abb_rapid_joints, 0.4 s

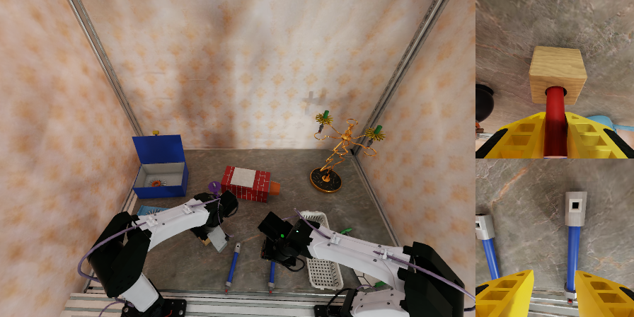R joints 53 82 50 -45 -2 65, 160 -77 77, 10 20 -97, -19 -96 -22, 38. L joints -36 95 61 -57 -22 89, 252 174 77, 23 29 -93, -78 63 0, 15. Camera -86 24 823, 69 3 -72, 4 -100 -1
T_ROB_R: MoveAbsJ [53.3,82.2,50.5,-45.2,-2.4,65.5], vmax, fine, tool0;
T_ROB_R: g_MoveTo 37.5;
T_ROB_L: MoveAbsJ [-36.4,94.8,61.5,-57.4,-21.6,88.8], vmax, fine, tool0;
T_ROB_L: g_MoveTo 15.5;

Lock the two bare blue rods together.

T_ROB_R: MoveAbsJ [53.4,82.2,48.8,-47.5,-4.0,65.9], vmax, fine, tool0;
T_ROB_R: g_MoveTo 38.3;
T_ROB_L: g_MoveTo 0.0;
